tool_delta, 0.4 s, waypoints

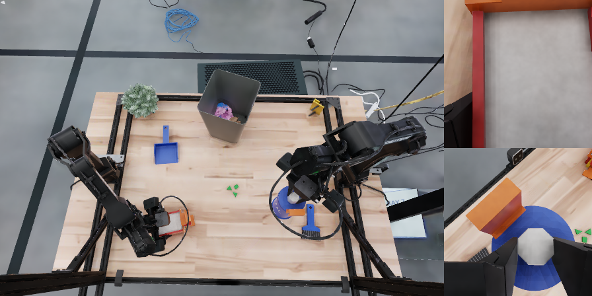R 199 717 168, -33 88 -35, -72 1 70, 26. L -196 999 129, 47 88 10, 21 -1 -98, 72. Camera 1031, 0 92 40, 100 0 0

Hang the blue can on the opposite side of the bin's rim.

R501500499500500500474 L512494489501499501459
